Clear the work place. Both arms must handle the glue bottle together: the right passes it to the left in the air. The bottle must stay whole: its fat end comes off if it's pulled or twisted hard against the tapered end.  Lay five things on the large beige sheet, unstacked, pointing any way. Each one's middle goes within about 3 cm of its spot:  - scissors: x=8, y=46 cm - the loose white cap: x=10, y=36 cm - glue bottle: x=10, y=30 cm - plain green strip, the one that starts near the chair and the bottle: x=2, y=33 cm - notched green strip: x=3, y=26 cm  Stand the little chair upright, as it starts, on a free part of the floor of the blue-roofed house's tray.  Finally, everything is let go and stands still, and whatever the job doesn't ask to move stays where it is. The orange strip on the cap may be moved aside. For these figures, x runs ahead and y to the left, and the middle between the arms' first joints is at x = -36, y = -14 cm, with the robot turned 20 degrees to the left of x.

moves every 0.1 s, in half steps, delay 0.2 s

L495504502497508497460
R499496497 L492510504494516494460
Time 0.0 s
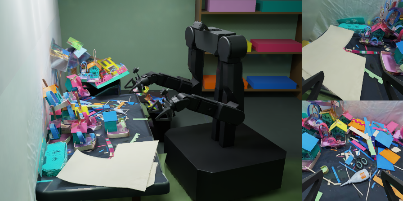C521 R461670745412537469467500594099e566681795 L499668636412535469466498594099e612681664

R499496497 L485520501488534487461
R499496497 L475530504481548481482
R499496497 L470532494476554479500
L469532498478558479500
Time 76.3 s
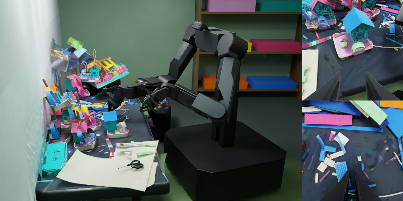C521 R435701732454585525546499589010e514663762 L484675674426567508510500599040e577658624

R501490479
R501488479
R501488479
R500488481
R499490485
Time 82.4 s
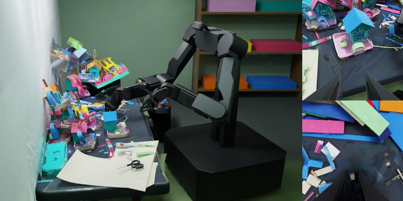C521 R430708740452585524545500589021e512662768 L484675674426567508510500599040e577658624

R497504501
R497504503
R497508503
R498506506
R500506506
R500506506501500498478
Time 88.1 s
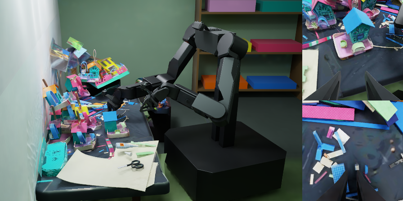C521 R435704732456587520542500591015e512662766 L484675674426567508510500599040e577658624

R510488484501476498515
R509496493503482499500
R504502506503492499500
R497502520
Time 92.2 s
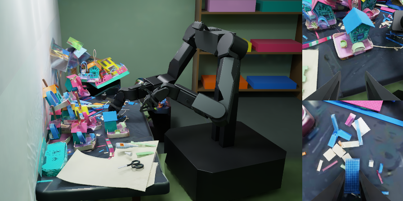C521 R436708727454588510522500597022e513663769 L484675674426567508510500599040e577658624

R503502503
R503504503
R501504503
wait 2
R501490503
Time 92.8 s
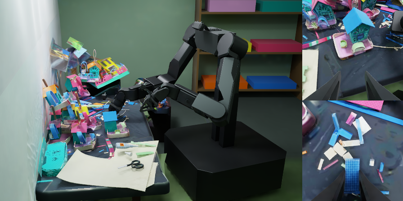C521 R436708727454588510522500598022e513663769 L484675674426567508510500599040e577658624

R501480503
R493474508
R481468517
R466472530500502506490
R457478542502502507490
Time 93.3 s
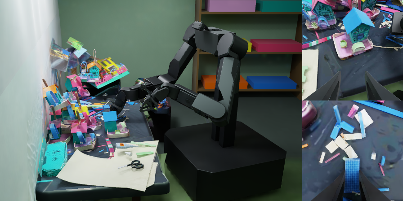C521 R439707725457590509521500598022e514664770 L484675674426567508510500599040e577658624

R463490538501504504490
R471494528501504504490
R478498520
R479498518
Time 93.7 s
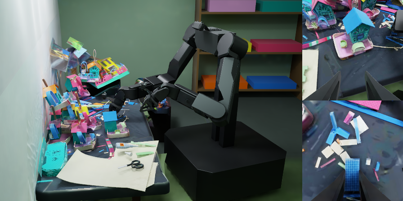C521 R437707728456589509520500598022e513663772 L484675674426567508510500599040e577658624

R481498517
R484500516
R484498516
R486496516
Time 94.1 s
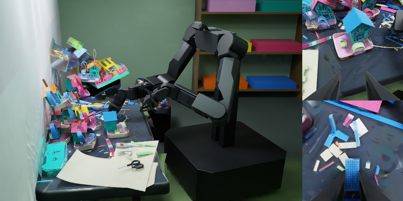C521 R435708729455589509520500598022e513663772 L484675674426567508510500599040e577658624

R486496514
R486498514
R486496516
R486496516
R486496514
R486496514
R486494514
R486492516499504502490
R484488516499504504490
R485484512496504505490
R481484512498502506490
R479486512
R478488514502504501490
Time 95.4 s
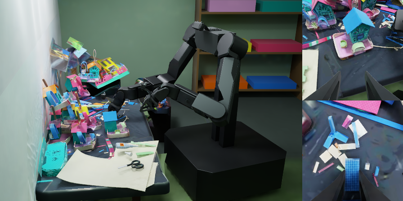C521 R435708729454589509520501598022e513663772 L484675674426567508510500599040e577658624

R478490514
R480494514503504499490
R483498513
R485498514
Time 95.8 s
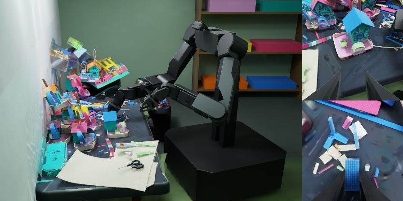C521 R434708729454589509520500598022e513663771 L484675674426567508510500599040e577658624

R488500511503504499490
R487496508
R488496509
R491496507
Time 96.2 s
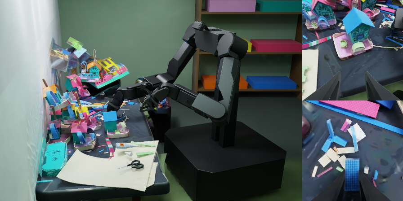C521 R433708730455589510521499598022e512662771 L484675674426567508510500599040e577658624

R489496507
R492496506
R496498505
R497498503
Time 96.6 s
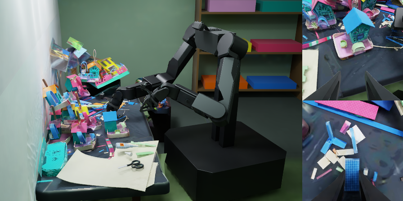C521 R433708730455589511522498598022e511662771 L484675674426567508510500599040e577658624

R495498502
R497498501
hold
hold
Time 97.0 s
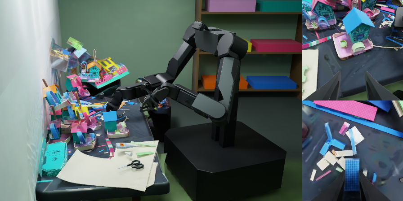C521 R432708731455589512522498598022e511661771 L484675674426567508510500599040e577658624

hold
R499498502500500500514
R499498502500500500512
R498500499500500500508
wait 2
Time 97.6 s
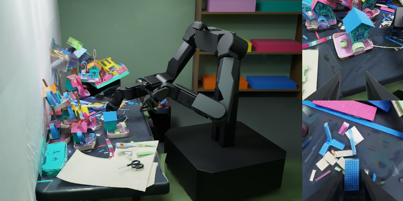C521 R432708731455589512522498597032e511662771 L484675674426567508510500599040e577658624

hold
R502498501499500502500
R502496501
R498488499496498505500
R499484497496498505500
R498476499495498509500
R495468502493498513500
R501460504490496516500
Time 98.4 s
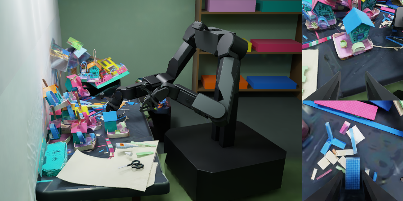C521 R433707730455589510522500598032e512662771 L484675674426567508510500599040e577658624

R507456505487494519500
R529466497483490519500
R546474491481488519500
R560480487481486517500
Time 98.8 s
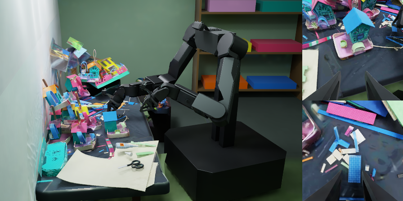C521 R434702729447585502518509598032e516666775 L484675674426567508510500599040e577658624

R560478485481486519500
R544474490483490517500
R533478497487494512500
R512478502495496509500
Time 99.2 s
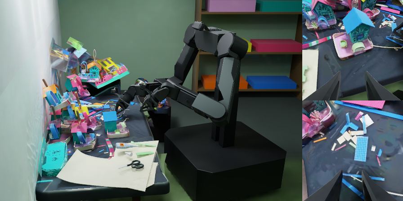C521 R446702726440579487508522597032e528673781 L484675674426567508510500599040e577658624

R501480504498498506500
R496484505
R496484505
R495486507
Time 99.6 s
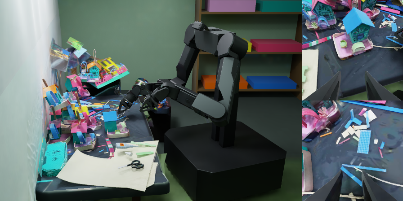C521 R449701725438577483506526596032e532675783 L484675674426567508510500599040e577658624

R496486505
R496490505
R499494502
R499496502
hold
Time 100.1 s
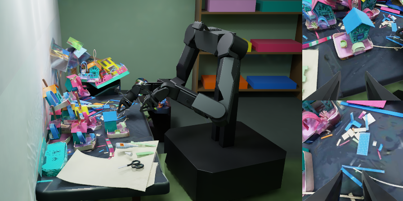C521 R448699725437576482505527596032e532675783 L484675674426567508510500599040e577658624

hold
hold
hold
R502504501506508496467
R502510501513516494467
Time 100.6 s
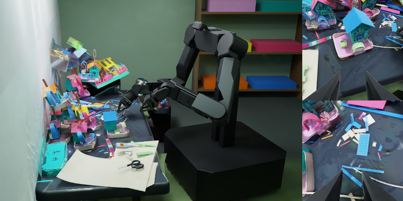C521 R448699725437575482505527596032e532675783 L484675674426567508510500599040e577658624

R505514487516518491483
R505516474517520487500
R505516468517518487500
R505520474518520485500
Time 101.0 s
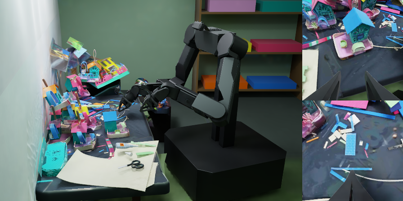C521 R449700730439579499519516597000e529674780 L484675674426567508510500599040e577658624

R505520480515518486500
R505518479514512490500
R507514481508506494500
R505514480
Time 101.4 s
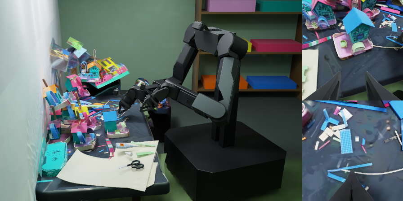C521 R449702729446582518534502594000e524671771 L484675674426567508510500599040e577658624

R504512482
R505512480
R507514479
R507516481
